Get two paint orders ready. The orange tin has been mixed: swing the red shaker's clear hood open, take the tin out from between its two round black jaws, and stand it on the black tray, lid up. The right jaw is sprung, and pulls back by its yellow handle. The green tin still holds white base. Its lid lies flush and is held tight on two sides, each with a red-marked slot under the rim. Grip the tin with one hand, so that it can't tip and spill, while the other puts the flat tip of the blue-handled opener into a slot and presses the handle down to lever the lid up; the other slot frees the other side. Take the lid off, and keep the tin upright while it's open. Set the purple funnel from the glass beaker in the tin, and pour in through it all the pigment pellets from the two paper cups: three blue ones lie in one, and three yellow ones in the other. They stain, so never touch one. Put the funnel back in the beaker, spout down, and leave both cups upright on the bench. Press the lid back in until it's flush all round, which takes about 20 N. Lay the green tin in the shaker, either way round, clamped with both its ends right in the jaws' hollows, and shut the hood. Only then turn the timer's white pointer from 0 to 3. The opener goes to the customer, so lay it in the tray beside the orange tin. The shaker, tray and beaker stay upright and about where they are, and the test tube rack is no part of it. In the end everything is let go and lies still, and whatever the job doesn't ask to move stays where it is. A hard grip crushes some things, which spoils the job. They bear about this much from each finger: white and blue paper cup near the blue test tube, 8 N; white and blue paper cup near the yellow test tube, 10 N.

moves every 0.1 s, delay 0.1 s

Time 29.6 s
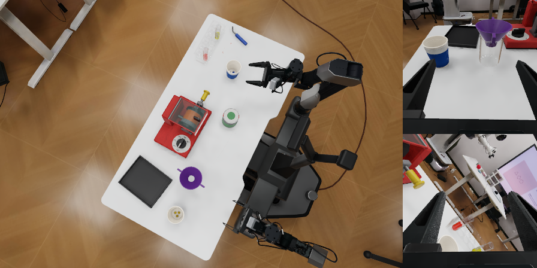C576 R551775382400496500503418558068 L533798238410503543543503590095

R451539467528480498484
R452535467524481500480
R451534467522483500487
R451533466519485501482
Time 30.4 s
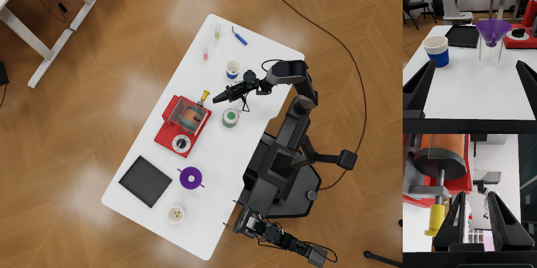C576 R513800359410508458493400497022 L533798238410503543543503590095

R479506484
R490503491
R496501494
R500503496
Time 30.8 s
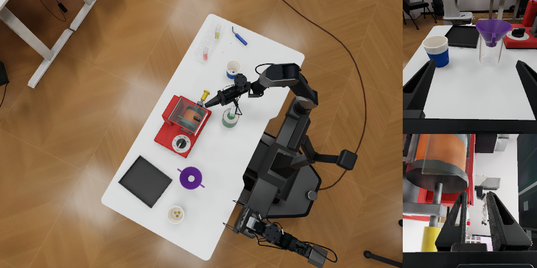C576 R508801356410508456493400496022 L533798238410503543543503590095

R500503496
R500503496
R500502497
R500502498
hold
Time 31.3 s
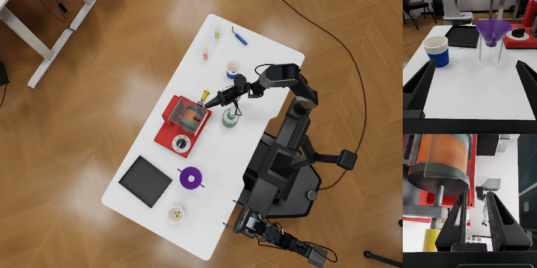C576 R508801355411509456492400496022 L533798238410503543543503590095

R489503494
R478504489
R482503489
R491500494
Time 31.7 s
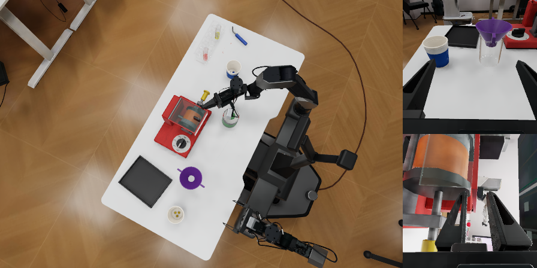C576 R503802352411509456492400496022 L533798238410503543543503590095

R496494498496501500500
R497491499493501499500
R496483498486501497500
R494474499480501495500
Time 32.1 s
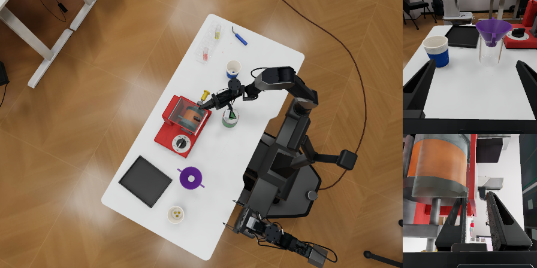C576 R501801351410508456487401507022 L533798238410503543543503590095

R490464502475501494500
R487450503472501496500
R483444508471501498500
R481447511470501498500
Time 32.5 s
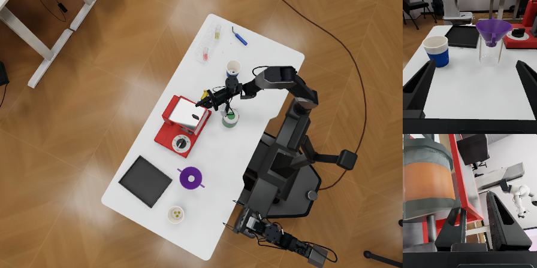C576 R496792351411506455472415545022 L533798238410503543543503590095

R479454513469500497500
R478458515469500495500
R478466516471500495500
R478470516472500495500
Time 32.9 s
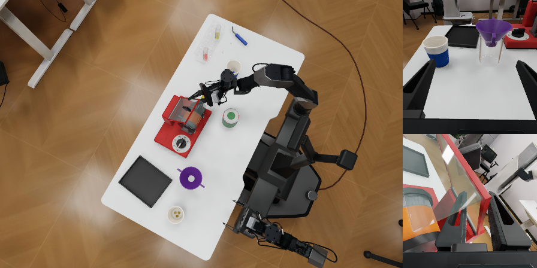C576 R488781355411498454462448576022 L533798238410503543543503590095

R480475515475499496500
R482478515478499496500
R486481513482500497500
R488484511486500498500
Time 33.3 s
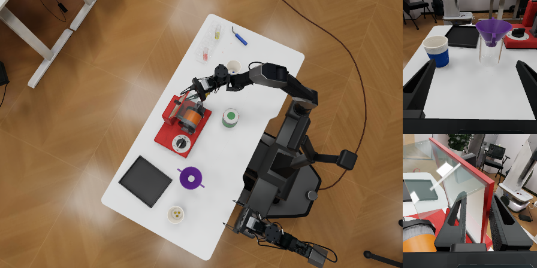C576 R481777358412493453456477587023 L533798238410503543543503590095

R492486509490500500500
R495488507494500501500
R499489505497501502500
R500490505499501503500
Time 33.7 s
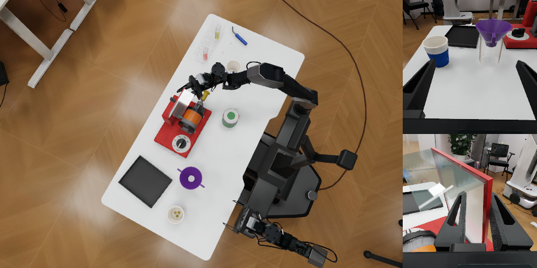C576 R478775360412491454454489588023 L533798238410503543543503590095

R501490504499501503500
R501490504
R501490504
R501491504
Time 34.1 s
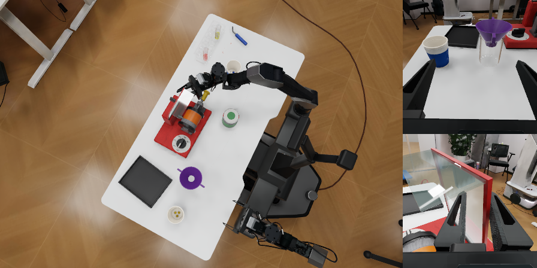C576 R478775360412491454454490588023 L533798238410503543543503590095

R501491504
R501491503
R501492503
R510494507 L498492500503500495500
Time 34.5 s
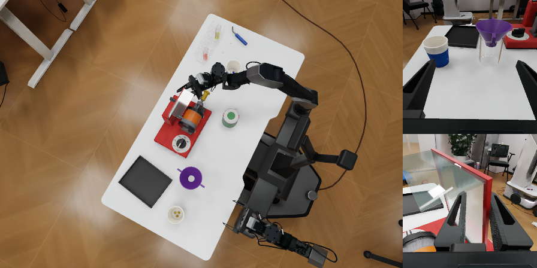C576 R478773360412488454455489589023 L533798238410503543543503590095

R518502510 L497483500505499491500
R526526510510502495500 L492470505508499486500
R532538508520503495500 L487462508510498482500
R535549504530505493508 L467450520515495473500
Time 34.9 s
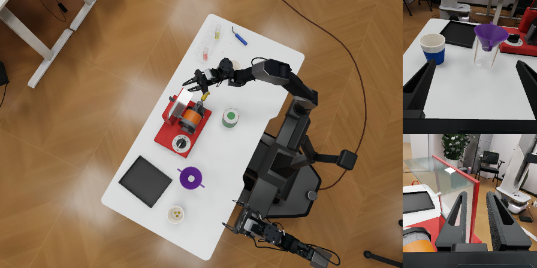C576 R486771366410488458461478589022 L531790239410512543541487590095

R534556503536508493508 L450441531520493466500
R534559501537508492510 L428453539519487464500
R535561499537507492506 L421465554518491465500
R536561499538508491508 L445489547512493473500
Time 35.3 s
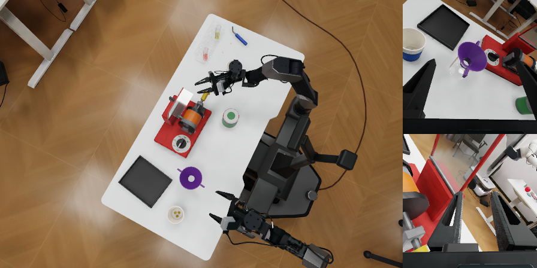C576 R498786371404508472474434571032 L512770250416537540517449584095

R536560496538507492506 L472504538507495483500
R535557494536506492508 L494516544507497484500
R534559495536506492506 L499520557509497481500
R513549493523503493500 L498524565509497479500
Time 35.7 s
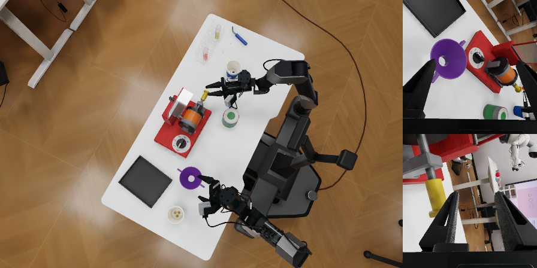C576 R512804375402519500482404522044 L501772269427556539489434574095

R493543491510499492500 L498525565509496479500
R490529492504498494500 L498525564510496479500
R497521492501498494500 L498524563510496479500
R502517491501497494500 L498525563510495479500
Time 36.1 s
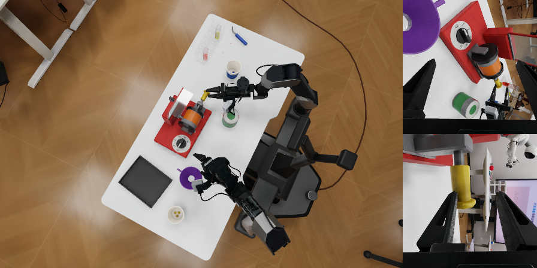C576 R509811375402521504479403515044 L499782293442569543462430561095

R503516491500497495500 L498524563510495479500
R503516492500497495500 L498525564510496479500
R503517492500498495500 L497524562510495480500
R503514494500498495500 L496526557509496483500
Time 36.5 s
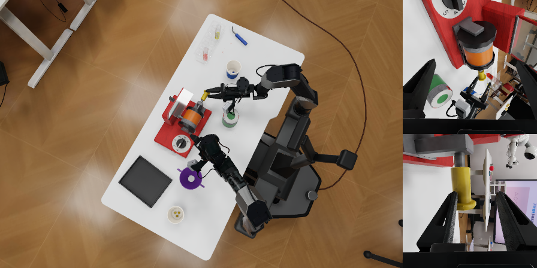C576 R509811375403522503479403514044 L498789314457576550440435547095

R502510496500499497500 L495528552507497486500
R501503499 L492529539504498492500
R501502499 L490529531501500497500
L493522519
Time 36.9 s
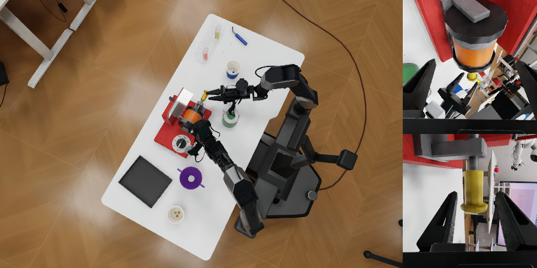C576 R510814373403526502475404514044 L495801332467578554428443539095

L496515513
L499506507
L500501504
L501500503
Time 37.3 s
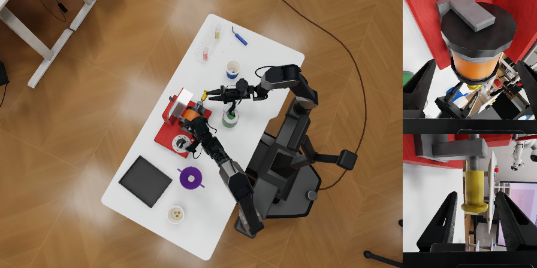C576 R510814373403525502475404514044 L493805335468578554428443539095

L502500502
L502500502
L502500502
L501500502
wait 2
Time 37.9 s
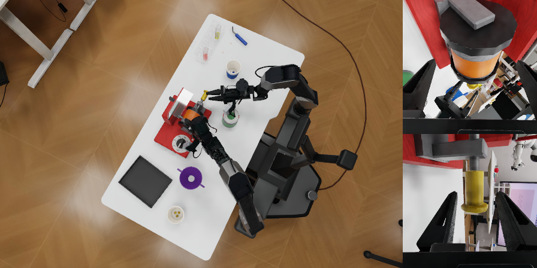C576 R510814373403525502475404514044 L494805335468578554428443539095

hold
R494502500 L499505506
R489504500 L497510511
R486504500 L494517515
R486505501 L492519517
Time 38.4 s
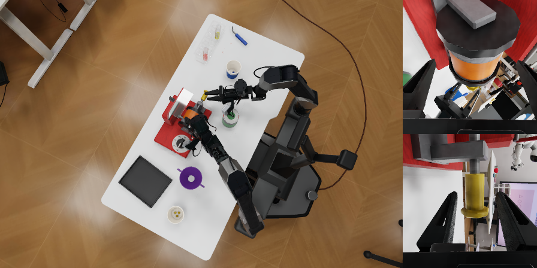C576 R507815373403525502475404514044 L493808339468577555428443539095

R485504501 L492519515
R485505501 L493517513
R491503501 L495512509
R496501501 L496509506
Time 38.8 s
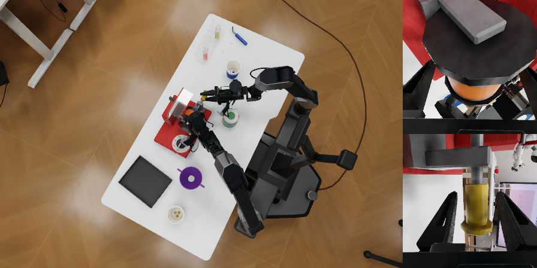C576 R503817373403525502475404514044 L490814344469578555428443539095

R499500501500500499465 L497504503500500500473
R500500501500499499465 L498501501500500500473
R500499501500500500478 L498500499500499500484
R500500501500500500487 L498500499500499500489
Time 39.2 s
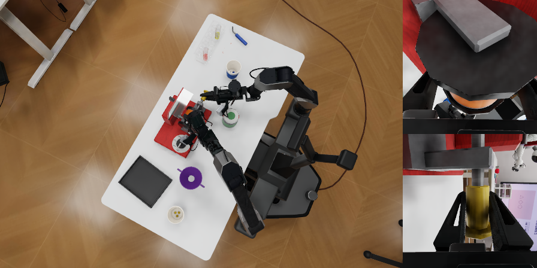C576 R502817373403526502475404514023 L490816345469578555428443539080

R500500501500500500487 L499500499500499500489
R500499501500500500487 L499500499500500500489
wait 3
R504501507
R508501514
R511500519
R513500523
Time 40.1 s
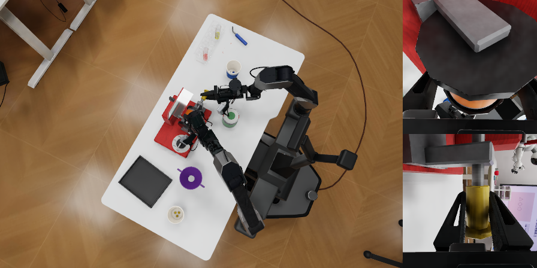C576 R504817376403525500475404513024 L490816345469578555428443539080

R513500523
R513500524
R510500518 L503498504
R507500512 L506497508
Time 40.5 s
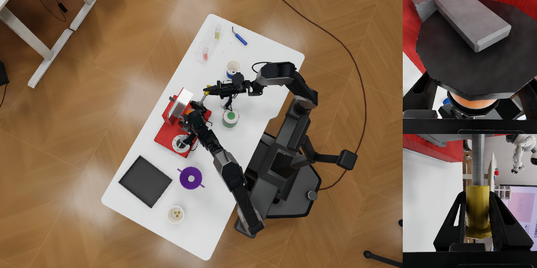C576 R506817380403525498475404513024 L490816345469578555427444539080

R505500511501503499490 L508496511
R505500511501503499490 L510495514
R505500511501503499490 L510492509
R505500511501503499490 L509490503
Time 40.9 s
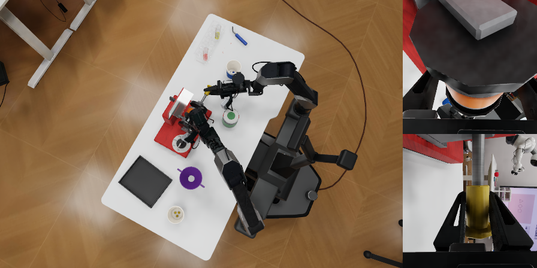C576 R507817380403525497475404513024 L492815348468579553427444539080

R505500511501504499490 L514479497
R505500511501504500490 L520468493
R504500512501504500490 L526455490
R504500512501504499490 L527446490504501502490
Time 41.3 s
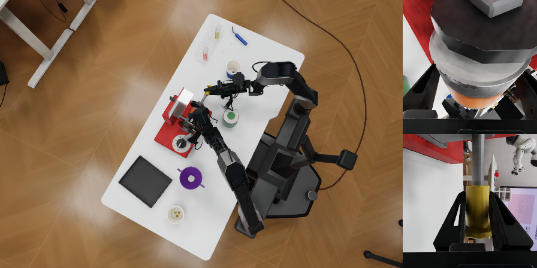C576 R507817380403525497475404513024 L498811344471581551426447542080

R504500512501504499490 L525440488505501504490
R504500512501504499490 L524439487505501505490
R504500511501504499490 L496454475501509518490
R504500511501504499490 L470469465498518531490
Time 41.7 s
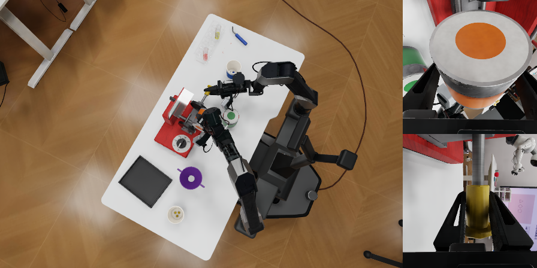C576 R507817380403525497475404513024 L506796339469579552431443545080

R504500512501504499490 L449482453497518535490
R504500512501504499490 L444487449497517535490
R501500507501504500490 L445490452497517533490
R499500502501504500490 L447493455497517531490
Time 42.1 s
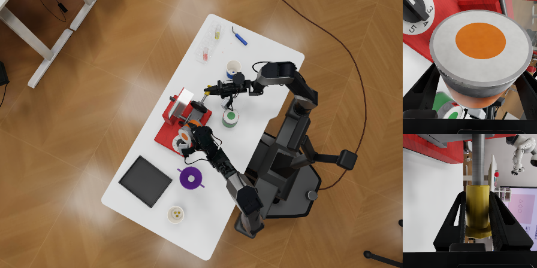C576 R507817380403525497475404513024 L489793323453566559481427566080

R497500499501503499490 L444499458496516529490
R495500496 L442503459495515527490
R495500495 L440507461494515526490
R495500494 L439512461493515525490
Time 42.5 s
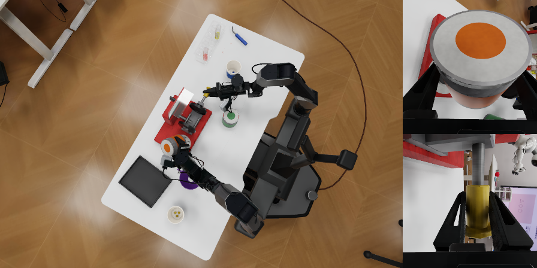C576 R505817377403526498474404513024 L470797308449553568528436571080

R495500494 L440515462493516525490
R494500494 L440514462494517526490
R494500493 L440513463495518528490
R494500493 L440515462495519529490
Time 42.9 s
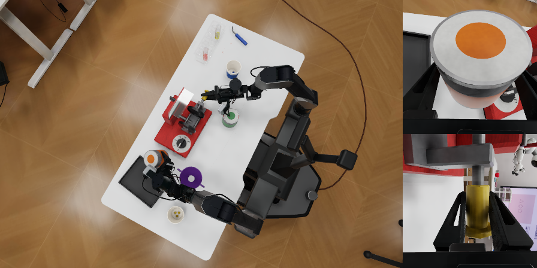C576 R503817373403526499474404513024 L449807295454545576565459564080

R497500497500502500514 L442517463494519528490
R497500500 L445518465494518527490
R498500501500501501519 L461518475497512519490
R499500500500501500510 L476518485500506511490
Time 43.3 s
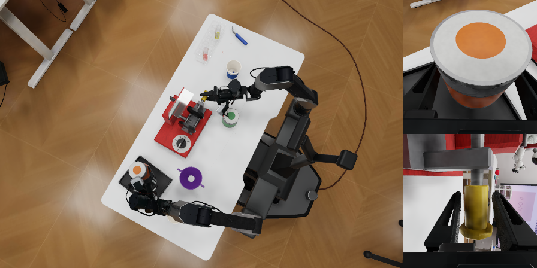C576 R502817373404526501474404513037 L430818281461538584589491545080

R507498500500501500505 L490516495501504506490
R515495500 L495514502501503505490
R528490507497503501500 L497506502501502505506
R536485514495506501500 L498501502501501504500
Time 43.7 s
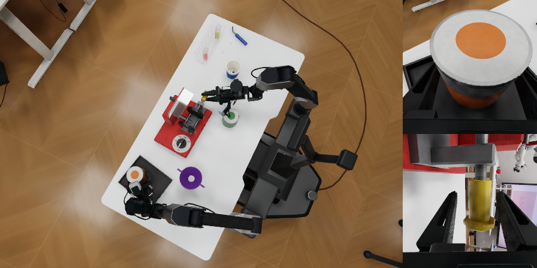C576 R508816373404527502474405515044 L426828279462535586591497541080

R537481535488513501500 L500501501
R535479553482519501500 L500501501
R533480564480523501500 L500501501501500500515
R533482564479524501500 L500500501501500500515
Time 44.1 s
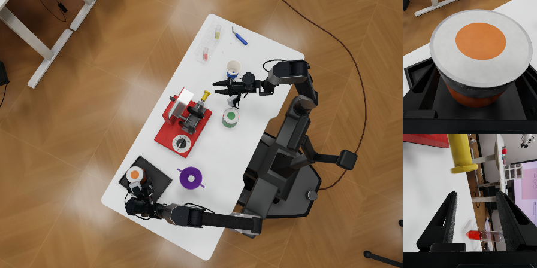C576 R521810389405529515480411542044 L425828279462534586591499541085

R532487564477525501500 L501500501500501500510
R531490565475526501500
R530495567474528502500
R528496568473529503500
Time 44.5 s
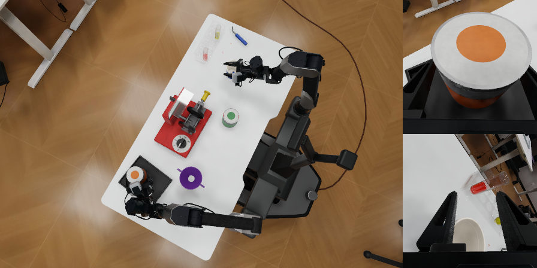C576 R533807413415538536502434575044 L425828279462534586591499541094

R528503567473529502500
R527506566474529502500
R527512565475529500500
R526518564475528498500
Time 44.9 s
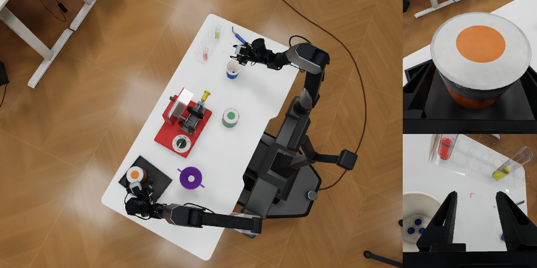C576 R543810438431554548536467587044 L425828279462534586591499541094

R526524563475528496500
R526526563475528496500
R522528557478524497500
R518529551482521497500
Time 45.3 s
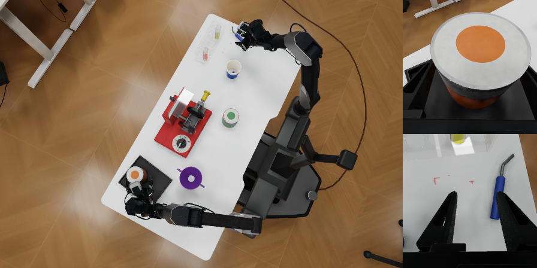C576 R552820461452574547566495575044 L425828279462534586591499540094

R508527532490512498500
R500522517497504499500
R499513505
R499504503
